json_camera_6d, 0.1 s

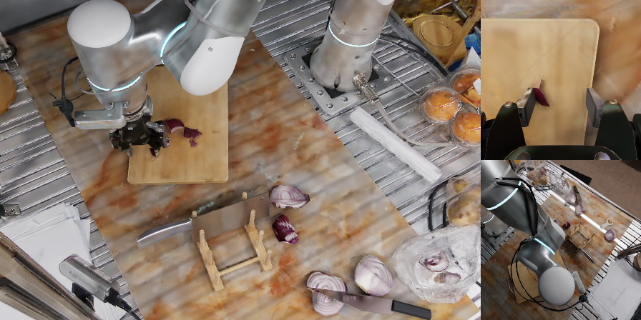R -227 -20 1091, -4 46 89, -100 3 -6, 56. Camera 999, 4 -45 -89
{"arm": {"position": [-0.227, -0.020, 1.091], "rotation": [0.058, 0.890, -0.453, -0.998, 0.034, -0.060], "gripper": 0.056}}

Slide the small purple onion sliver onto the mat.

{"arm": {"position": [-0.230, -0.020, 1.091], "rotation": [0.048, 0.889, -0.456, -0.998, 0.024, -0.058], "gripper": 0.056}}
